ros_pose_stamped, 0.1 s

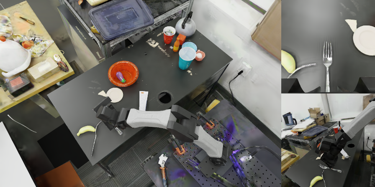R 469 271 42, 60 4 -80, 9 -100 2, 35. Camera 100 398 1071, 35 -30 -89, -64 -77 1
pose: {position: {x: 0.4690, y: 0.2710, z: 0.0417}, orientation: {x: -0.947, y: -0.044, z: -0.317, w: 0.004}}
gripper: {position: 0.0348}

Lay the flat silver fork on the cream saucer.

pose: {position: {x: 0.4797, y: 0.2751, z: 0.0404}, orientation: {x: -0.944, y: -0.042, z: -0.328, w: 0.009}}
gripper: {position: 0.0379}
